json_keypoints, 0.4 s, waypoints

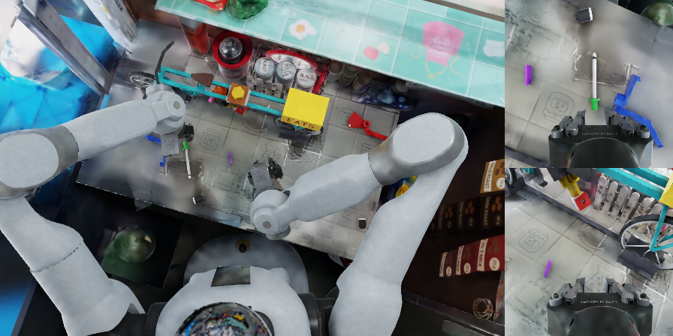R 378 -89 80, 57 -1 -82, 18 -97 14, 31. L 454 145 55, 1 0 -100, -7 100 0, 32. Camera 160 -41 1182, 17 -1 -98, -6 -100 0
{"right": {"points": [309.1, -87.4, 177.9, 373.2, -64.1, 75.9, 382.5, -113.8, 83.2]}, "left": {"points": [452.6, 144.2, 174.5, 452.4, 170.7, 54.6, 456.2, 118.7, 54.4]}}

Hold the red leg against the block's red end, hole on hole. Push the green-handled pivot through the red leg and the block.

{"right": {"points": [333.0, -247.7, 204.2, 368.6, -228.5, 88.3, 396.4, -270.1, 101.5]}, "left": {"points": [452.4, 144.1, 174.2, 452.0, 170.8, 54.2, 456.0, 117.7, 54.2]}}
